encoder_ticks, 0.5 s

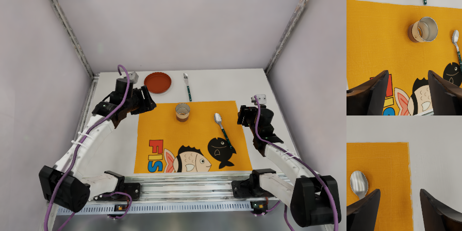R joints 4 54 20 15 5 1, 322 -298 145, 94 -2 -34, -2 -100 0, 55. L joints -21 66 63 -34 5 -29, 305 158 248, 71 -36 -61, -8 -90 43, 55. Camera -190 50 916, 55 0 -83, -2 -100 -1
2091,2666,2280,2214,2107,2059,55,1809,2801,2765,1659,2099,1719,55

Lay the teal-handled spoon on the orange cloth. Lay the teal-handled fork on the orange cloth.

2219,2597,2366,1800,2101,2069,36,1690,2981,2819,1823,1896,1694,36
